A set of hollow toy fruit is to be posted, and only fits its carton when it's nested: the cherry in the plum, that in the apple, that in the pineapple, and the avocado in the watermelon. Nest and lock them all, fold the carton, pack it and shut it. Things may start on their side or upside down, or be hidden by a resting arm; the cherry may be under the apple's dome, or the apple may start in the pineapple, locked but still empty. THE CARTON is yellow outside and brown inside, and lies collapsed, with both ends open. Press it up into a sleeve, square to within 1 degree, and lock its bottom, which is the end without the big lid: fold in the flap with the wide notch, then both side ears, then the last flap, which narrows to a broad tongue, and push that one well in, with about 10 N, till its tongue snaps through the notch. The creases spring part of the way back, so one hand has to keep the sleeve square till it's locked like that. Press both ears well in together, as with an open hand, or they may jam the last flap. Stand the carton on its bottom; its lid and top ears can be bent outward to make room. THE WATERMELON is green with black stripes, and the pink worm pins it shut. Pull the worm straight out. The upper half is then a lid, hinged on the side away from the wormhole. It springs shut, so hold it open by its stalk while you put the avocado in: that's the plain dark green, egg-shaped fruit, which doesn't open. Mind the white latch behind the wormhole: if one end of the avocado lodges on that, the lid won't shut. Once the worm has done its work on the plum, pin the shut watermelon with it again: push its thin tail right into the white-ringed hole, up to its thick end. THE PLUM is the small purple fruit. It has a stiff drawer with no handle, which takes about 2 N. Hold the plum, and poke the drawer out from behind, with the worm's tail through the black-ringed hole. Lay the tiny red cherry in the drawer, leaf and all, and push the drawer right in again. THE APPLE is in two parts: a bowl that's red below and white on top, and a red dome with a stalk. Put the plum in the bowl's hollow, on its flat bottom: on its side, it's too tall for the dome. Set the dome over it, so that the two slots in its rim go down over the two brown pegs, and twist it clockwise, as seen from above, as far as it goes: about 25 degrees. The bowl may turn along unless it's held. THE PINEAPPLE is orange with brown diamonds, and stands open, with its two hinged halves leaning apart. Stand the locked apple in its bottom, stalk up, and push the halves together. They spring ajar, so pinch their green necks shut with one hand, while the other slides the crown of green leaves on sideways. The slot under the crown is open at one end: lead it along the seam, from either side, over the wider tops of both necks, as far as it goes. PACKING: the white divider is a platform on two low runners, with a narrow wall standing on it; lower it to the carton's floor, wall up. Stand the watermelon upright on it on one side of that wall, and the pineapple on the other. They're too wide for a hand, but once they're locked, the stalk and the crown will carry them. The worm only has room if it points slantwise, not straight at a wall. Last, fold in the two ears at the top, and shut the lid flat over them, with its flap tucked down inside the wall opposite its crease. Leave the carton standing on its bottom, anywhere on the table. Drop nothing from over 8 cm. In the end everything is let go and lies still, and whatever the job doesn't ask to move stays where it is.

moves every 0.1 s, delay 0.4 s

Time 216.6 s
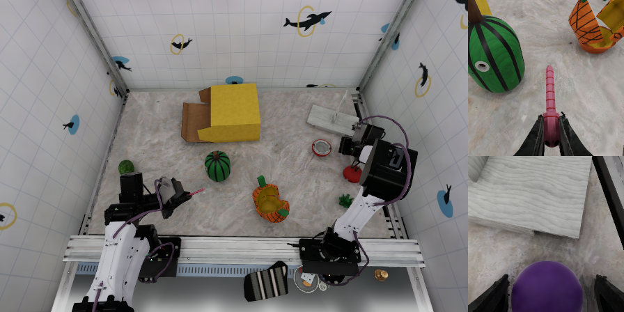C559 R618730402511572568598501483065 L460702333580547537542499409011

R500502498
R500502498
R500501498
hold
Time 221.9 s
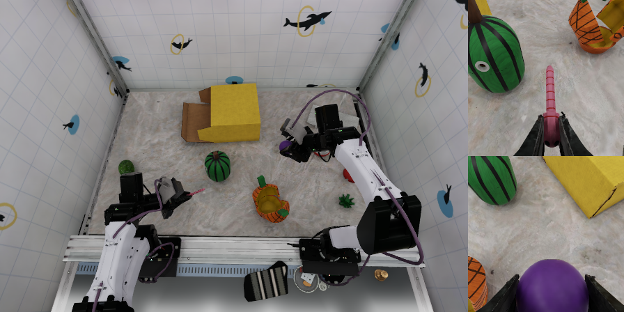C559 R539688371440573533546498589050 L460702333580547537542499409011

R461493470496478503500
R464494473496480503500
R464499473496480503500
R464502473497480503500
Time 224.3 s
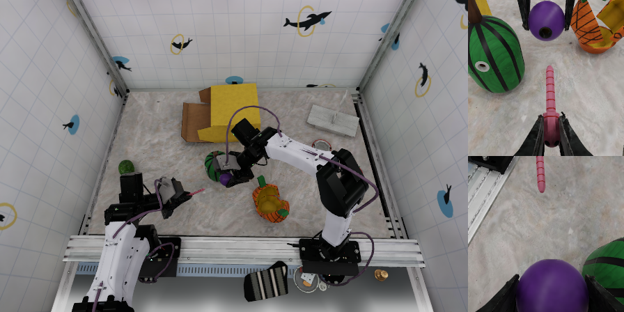C559 R488704347438574475463501593050 L460702333580547537542499409011

R495491492496496504500
R495491491496496504500
R495492491496497504500
R497494491496497503500
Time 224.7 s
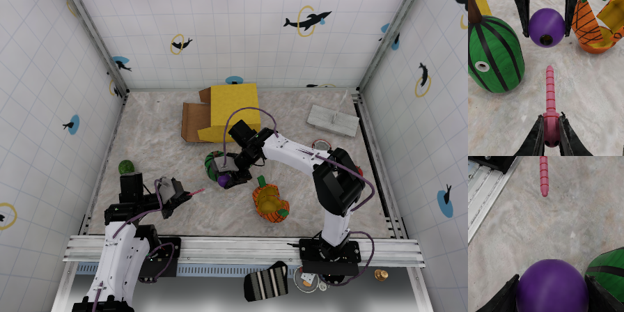C559 R487705347439574474461501592050 L460702333580547537542499409011

R499496493497498501500
R500497495
R501499497
R502501498
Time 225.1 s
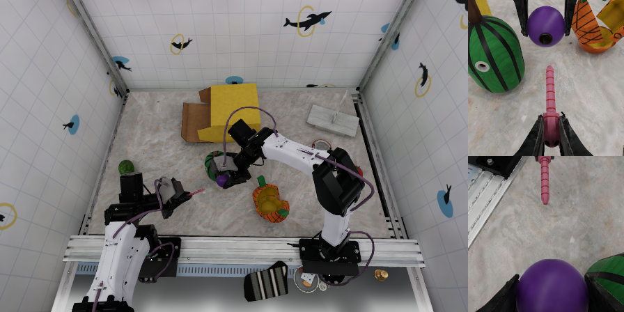C559 R486704346437572472459500591050 L460702333580547537542499409011

R502502499
R502502500
hold
hold
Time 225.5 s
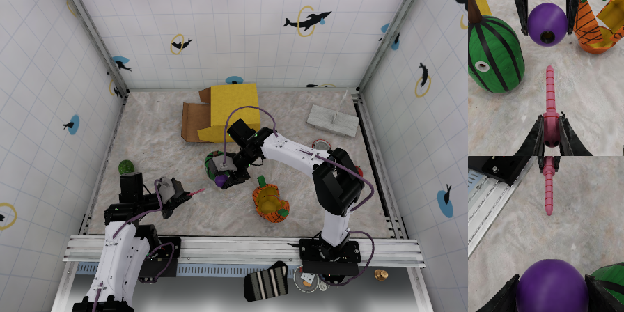C559 R485702345436571470458500591050 L460702333580547537542499409011

hold
hold
L502498507500497501490
L505497513500495502490
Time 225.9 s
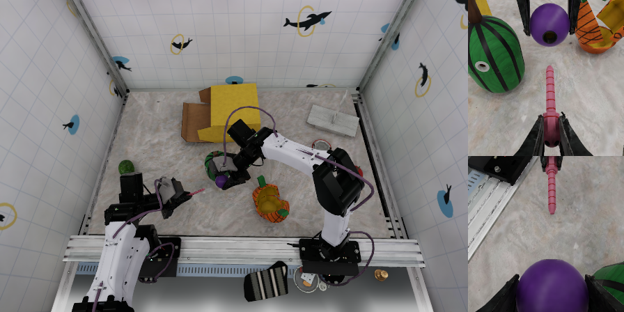C559 R485703345437571469458501591050 L460702333580547537542499409011

L507497514500495502490
L507498516500493503490
L506499516500493503490
L505500515500493503490
L502501515500493503490
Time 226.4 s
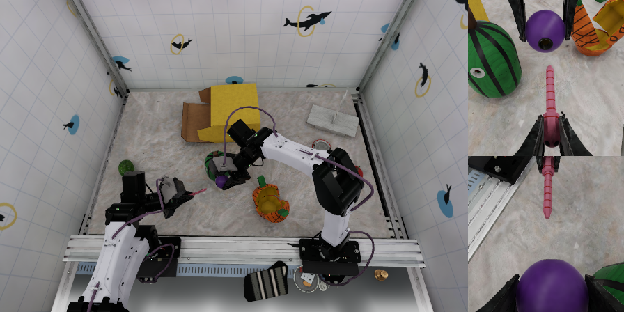C559 R485703345437571469458502591050 L463701333582546535540499408011

L501503512499494503490
L502503509499496503490
L503503507499497503490
L504502507499498503490
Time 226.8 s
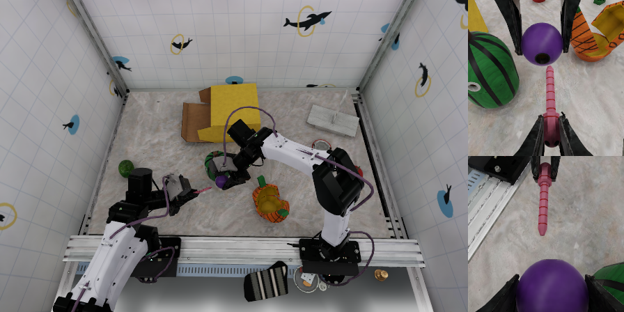C559 R485703345437571469458502591050 L467699334581547534539499408011

L501501508500497502490
L499500510501496502490
L497498510502495502490
L497499510502495502490
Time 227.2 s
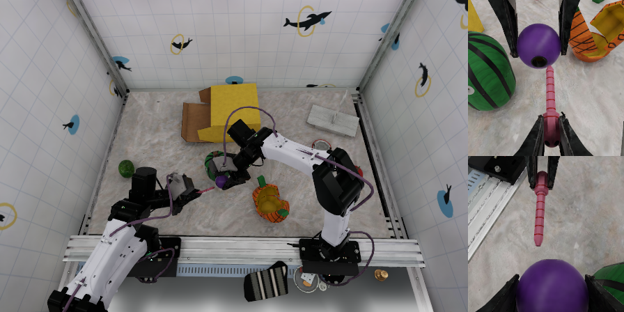C559 R485703345437571469458502591050 L469700334581549532538497407011

L497499509502496502490
L497498509502496502490
L497498508502496501490
L498498506502497501490
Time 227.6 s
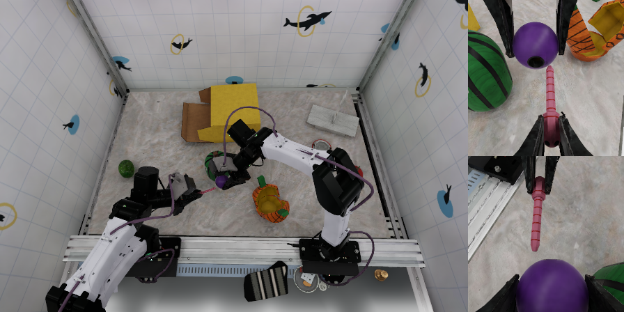C559 R485703345437571469458502591050 L469701334581550531537496407011

L499498504
L500498502
L500498500
L501498499
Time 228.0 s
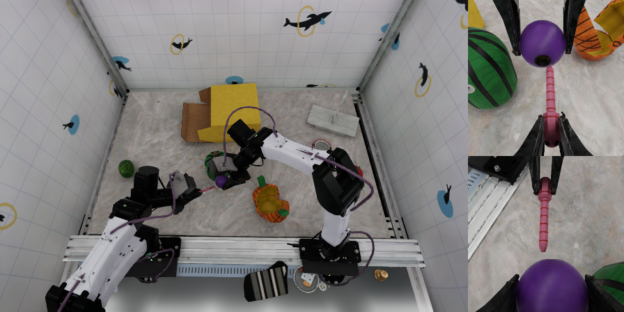C559 R485703345437571469458502591050 L469701336580550533540498408011

hold
hold
hold
hold
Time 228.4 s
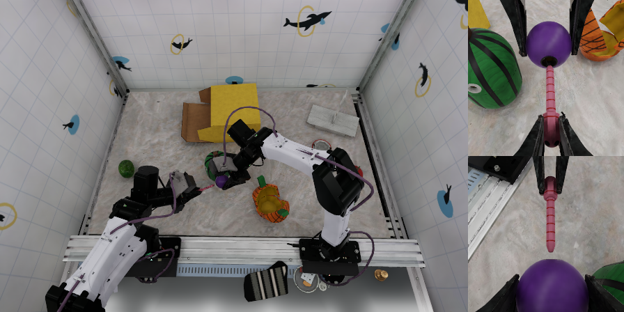C559 R485703345437571470458502591050 L469701337579551535541499409011

hold
hold
hold
L501500502
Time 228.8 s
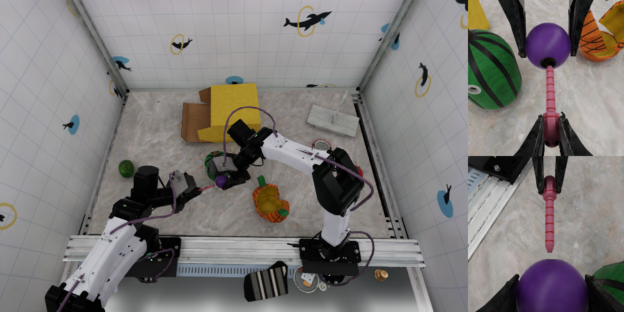C559 R485703345437571470458502591050 L469700337579550535541499409011

L502499504500499499490
L504499504
L504500504
L504502504
L504503505
L504505504
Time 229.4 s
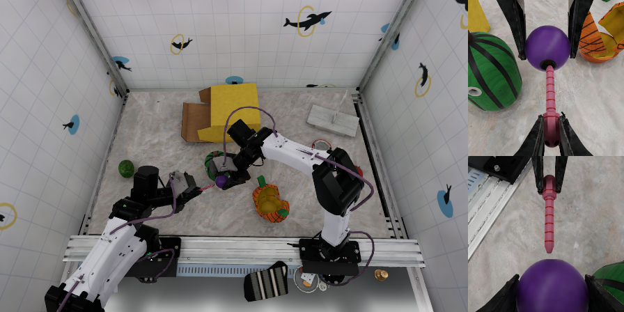C559 R485703345437571470458502591050 L469700337579550535541499409011

R499499499 L505504503499500501490
R498498498 L503504503
R498497498 L502503503
R497496498 L501503502
